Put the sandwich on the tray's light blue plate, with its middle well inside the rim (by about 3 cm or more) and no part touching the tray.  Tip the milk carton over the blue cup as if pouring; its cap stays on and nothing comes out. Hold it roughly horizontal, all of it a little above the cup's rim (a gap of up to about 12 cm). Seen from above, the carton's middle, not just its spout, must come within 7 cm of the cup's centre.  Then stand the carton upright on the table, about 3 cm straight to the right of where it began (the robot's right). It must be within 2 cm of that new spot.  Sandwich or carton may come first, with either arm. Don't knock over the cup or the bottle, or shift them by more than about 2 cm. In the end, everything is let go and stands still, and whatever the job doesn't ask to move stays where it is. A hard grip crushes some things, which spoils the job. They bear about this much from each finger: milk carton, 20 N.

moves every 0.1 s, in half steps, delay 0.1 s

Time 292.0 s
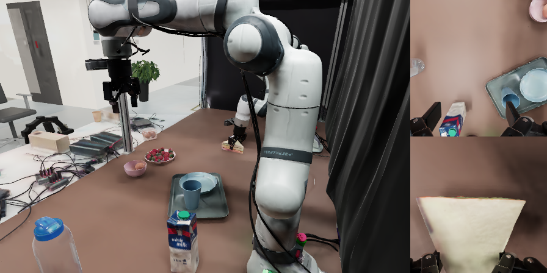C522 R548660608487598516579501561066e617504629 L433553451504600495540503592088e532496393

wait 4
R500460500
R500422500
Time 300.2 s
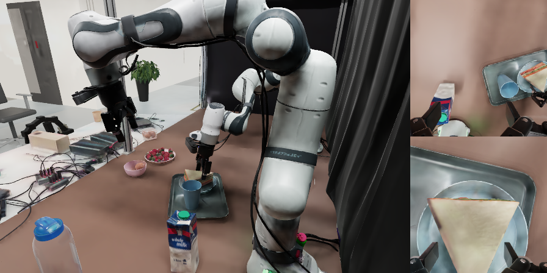C522 R494645504480598494470500595088e584547595 L441569428524597510515487598088e538495386

R518446518 L519526460506486488500
R516452517 L516524465506488489500
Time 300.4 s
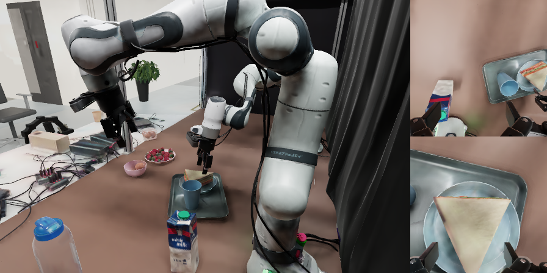C522 R495641505480598493470500595088e585544596 L442571425526596512511485598088e538494385

R517452524 L514526464509486487500
R517458532 L518530457511480483500
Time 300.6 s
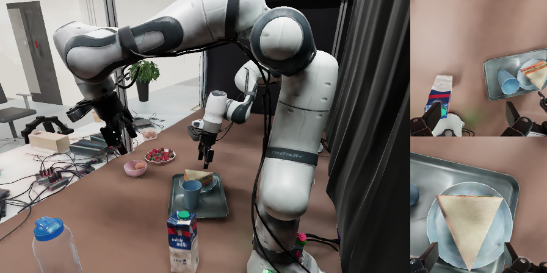C522 R497635507480598493470500596088e587539599 L443574421530594516505482598088e538494384

R517456545 L521538443513476480500
R519458550 L519538447512478481500
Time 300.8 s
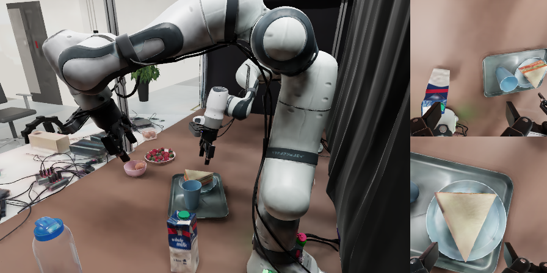C522 R498629512480598494471500596088e589533603 L446578414536590524493477597088e537495383

R518468552 L520536454512480481500
R517470554 L519536451513478480500
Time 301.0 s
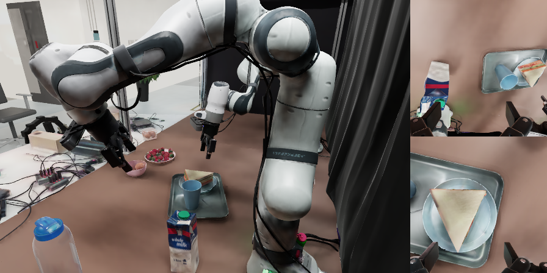C522 R500626517480598494471500596088e591528607 L448582409540587530483474595088e536495382

R516470556 L519536451513476480500
R519470555 L519536451513476480500
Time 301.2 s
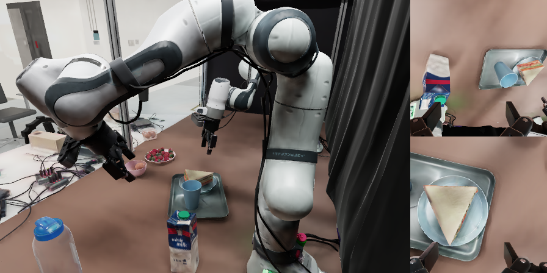C522 R501623522480598494471500596088e593525610 L449585404542583536475472593088e534495381

R513482532 L521538455513476480500
R507494508 L520538452514476478500
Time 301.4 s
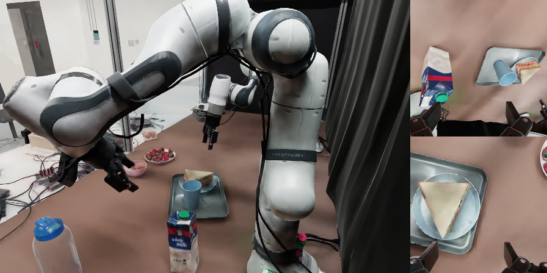C522 R502620528480598494471500596088e596521613 L452590398545576546461470587088e531496379

R504504493 L521540455514474478500
L521538455514474478500
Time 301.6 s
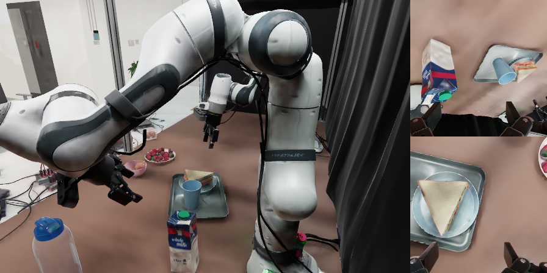C522 R503620527480598493470500595088e597520613 L454593394547572552453470583088e529497378

L523540456514474478500
L522540457514474478500
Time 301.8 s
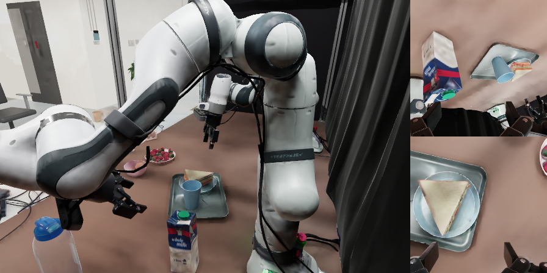C522 R503620527480598493470500595088e596520613 L457599387546563562440471575088e524498376

L523542460514474478500
L527542462515474476500
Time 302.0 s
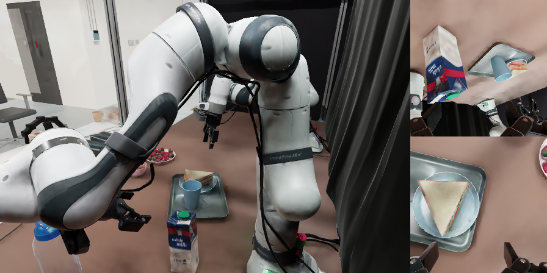C522 R503620527480598493470500595088e596520613 L460603383545556569430473567088e519500374

L528542463515474476500
L527544462514474478500
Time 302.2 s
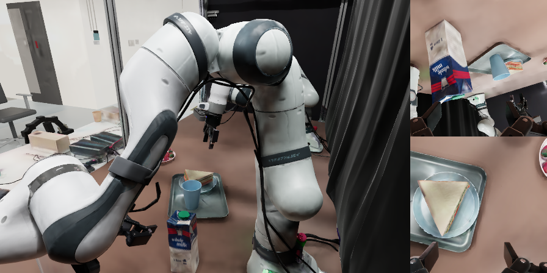C522 R503620527480598493470500595088e596520613 L462607380543550575424476560088e516502372

L528544467513474480500
L530544468514474478500
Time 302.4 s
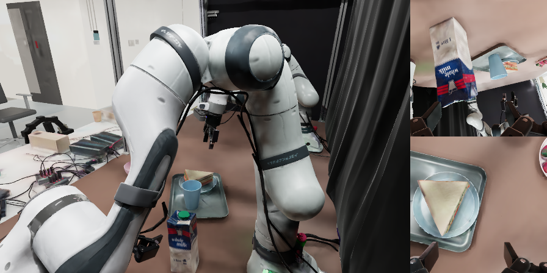C522 R503620527480598493470500595088e596520613 L466613375538541583415481549088e510505368

L532548474514472478500
L531550475514474478500
